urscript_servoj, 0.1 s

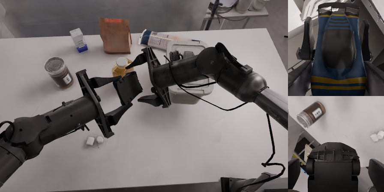R joints 45 92 -71 51 46 58, 300 3 255, 22 76 -61, -74 -28 -61, 90. L joints -32 60 -42 -86 25 -50, 244 48 306, 54 -80 -26, 74 30 60, 63. Camera -1 9 739, 47 -4 -88, -8 -100 0
servoj([0.7909, 1.5982, -1.2330, 0.8867, 0.8100, 1.0172]) # right
rq_move(26) # right
servoj([-0.5574, 1.0475, -0.7406, -1.5007, 0.4294, -0.8780]) # left
rq_move(93) # left

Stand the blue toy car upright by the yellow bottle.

servoj([0.7925, 1.6032, -1.2362, 0.8775, 0.8092, 1.0217]) # right
rq_move(6) # right
servoj([-0.5535, 1.0446, -0.7399, -1.5026, 0.4475, -0.8718]) # left
rq_move(196) # left
